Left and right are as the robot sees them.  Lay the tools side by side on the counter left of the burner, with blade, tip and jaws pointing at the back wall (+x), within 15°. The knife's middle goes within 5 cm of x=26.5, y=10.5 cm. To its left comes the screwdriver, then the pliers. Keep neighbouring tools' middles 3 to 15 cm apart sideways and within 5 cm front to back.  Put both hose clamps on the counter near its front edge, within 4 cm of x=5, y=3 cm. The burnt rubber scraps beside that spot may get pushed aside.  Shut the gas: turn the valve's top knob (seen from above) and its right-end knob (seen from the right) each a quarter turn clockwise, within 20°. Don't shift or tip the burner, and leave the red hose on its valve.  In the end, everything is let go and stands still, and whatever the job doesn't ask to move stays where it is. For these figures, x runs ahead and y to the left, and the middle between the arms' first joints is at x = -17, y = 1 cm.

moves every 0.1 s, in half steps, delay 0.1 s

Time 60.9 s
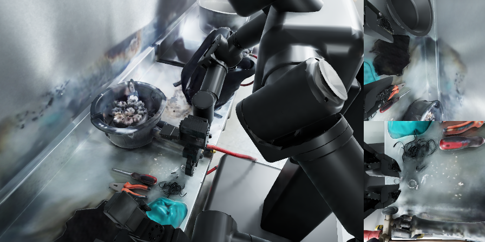C545 R515706379500600499539501592018e548613454 L454654306429558540548500588083e581603267

R503516500
R504518502
R506518501e491498495
R503514500e489496496
R500506503503500500515
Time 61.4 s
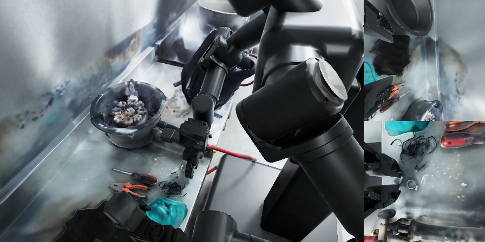C545 R516709379500600499538501592018e547613453 L454654306429558540548500588083e581603267

R501504504503502500515
R502504506502500499513
R503502503500500500506
hold
hold
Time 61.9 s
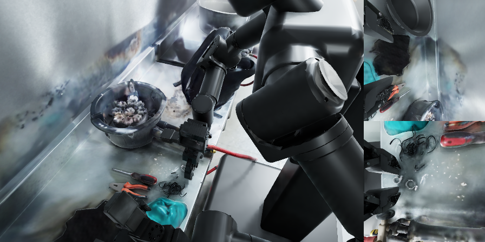C545 R515709379500600500539500592031e547613453 L454654306429558540548500588083e581603267

hold
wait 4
R500492500 L506500508
R500482500 L513502513
R497462500 L530506530504502499500
R494444499 L540508542507502496500
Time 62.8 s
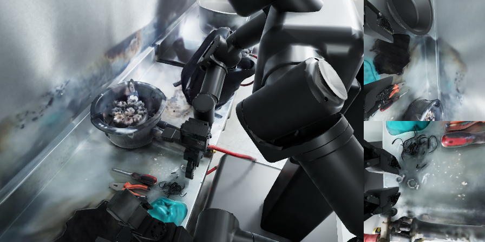C545 R517706379500600500539500592031e547612455 L456654309429557540549499587083e583603268

R497432503500498503500 L543514545512502493500
R501426507499496506500 L540514542513502494500
R502434509501496507500 L534514534513502494500e515482496
R510440518500494513508e493464539 L535516536514504491500e510480490
R520440527500490518508e501458551 L539522538515504490500
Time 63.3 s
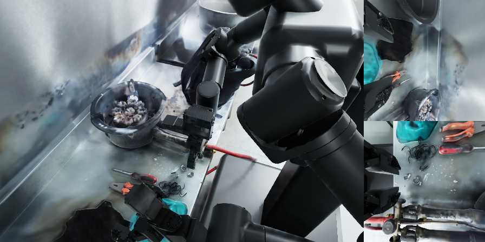C545 R518690382495600500536501593032e548607462 L466657319433556548550487585083e588600270

R520454527501490514506 L533518530514502491500
R527464530500486516510 L536520535517504489500
R529464541499482521508 L541522544520504486500e504488492
R543472552498480523514 L548528549521504485500e502486490
R545478551493476524510e565452573 L551528549520506483500
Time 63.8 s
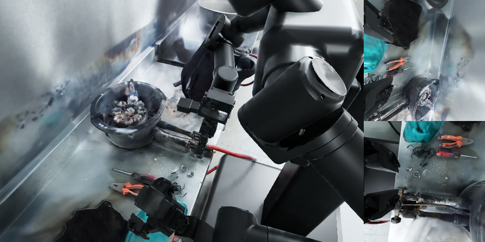C545 R523681392475597498523508597046e556598475 L475662329440554559551469580083e590599270

R547492557491474523514e584444576 L552528548519506482500
R546500558491474523510 L551524549519504482500
R548514559491476523512 L551522549519502482500
R547522557489478525508 L549522550516502482500e498496494
R548534559492482525505 L550522552516504482500e494496489
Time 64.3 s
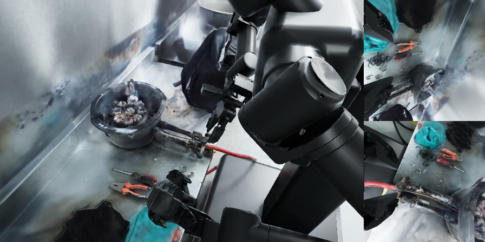C545 R532680405454586480497521598064e579586490 L487668342450552570547449572083e591598271

R548542559495486525500 L552520550513504481500
R549550553496490527500 L552520550513502481500
R548556551500494528500 L550518552513500481500
R550560545504496530500 L550518552512500480500
R549562540505496532500e517564470 L548516551512500480500e494504499
